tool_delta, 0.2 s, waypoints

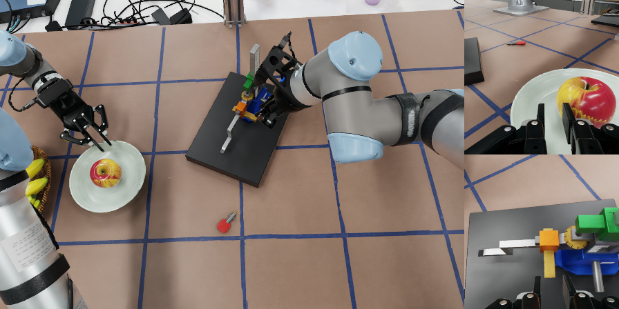R 38 663 412, -43 87 25, 49 0 87, 25. L -371 737 369, 66 35 -67, -72 2 -70, 21. Camera 808, -5 91 41, 100 5 0

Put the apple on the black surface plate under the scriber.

R500500500500500500499 L490544490494492500499
